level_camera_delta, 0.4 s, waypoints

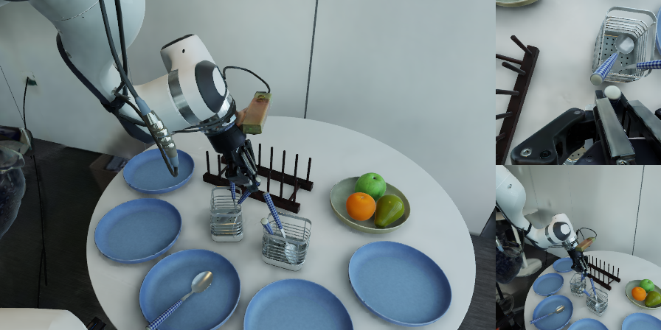R 12 535 641, 42 91 -9, -21 0 -98, 15. Camera 710, 0 60 80, 100 0 0

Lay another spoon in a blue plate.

R541389489500503503485
